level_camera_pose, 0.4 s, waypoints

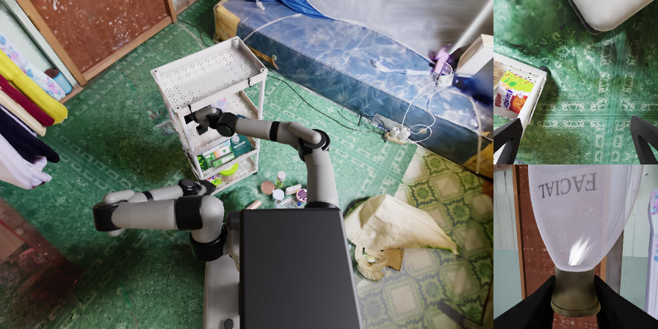R -239 785 673, -59 29 75, -79 0 -62, 31. L -197 1136 406, -3 100 1, -55 -1 -83, 89. Camera 1494, 0 89 46, 100 0 0
R440696418441529575421500438031 L451784351497600501445499417089

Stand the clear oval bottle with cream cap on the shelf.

R441696419441529575421500438054
